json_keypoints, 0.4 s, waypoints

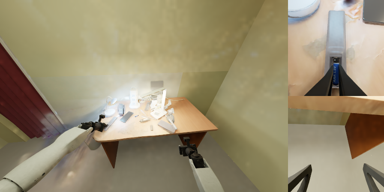R 544 -296 -63, 78 -11 -62, 0 -99 17, 89. L 679 443 35, 66 -25 -71, -34 -94 1, 10. Base. Camera 150 62 686, 86 1 -51, 1 -100 0
{"right": {"points": [451.3, -283.3, 12.1, 544.4, -242.3, -71.8, 544.4, -350.0, -53.2]}, "left": {"points": [599.4, 472.7, 119.8, 674.1, 429.3, 35.2, 684.0, 457.1, 34.8]}, "base": [0.0, 0.0, 0.000]}

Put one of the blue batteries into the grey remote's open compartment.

{"right": {"points": [451.3, -283.1, 11.9, 544.3, -242.1, -72.1, 544.4, -349.8, -53.4]}, "left": {"points": [600.6, 474.1, 119.9, 677.2, 435.7, 35.3, 683.9, 454.6, 35.1]}}
